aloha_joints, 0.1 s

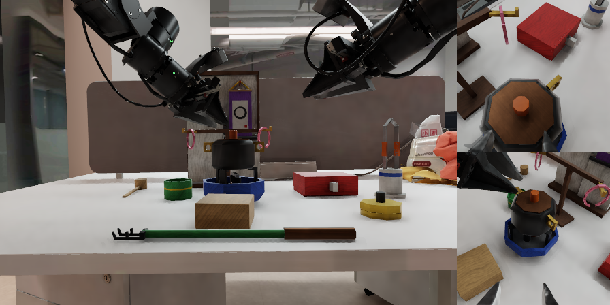R joints 11 83 51 4 -31 -16, 396 -132 192, 63 65 -42, 72 -69 0, 29. L joints -21 118 95 -15 22 18, 506 23 160, 51 -64 -57, -78 -63 2, 36. Camera -32 -14 118, 100 3 -3, 3 -100 -2
[-0.365, 2.062, 1.665, -0.262, 0.385, 0.317, 0.41, 0.199, 1.450, 0.894, 0.078, -0.543, -0.285, 0.33]

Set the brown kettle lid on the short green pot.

[-0.369, 2.052, 1.668, -0.270, 0.370, 0.334, 0.39, 0.199, 1.450, 0.894, 0.078, -0.543, -0.285, 0.32]
